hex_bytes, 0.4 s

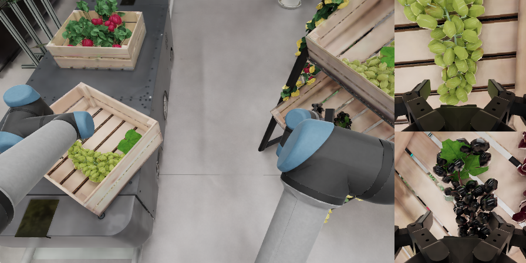R 538 748 571, 69 59 42, -6 62 -78, 85. L -490 714 417, 0 100 0, -59 0 -81, 85. Camera 800, 0 82 57, 100 0 0

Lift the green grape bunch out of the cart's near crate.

8098067278008008000007FA7FF936800800800000
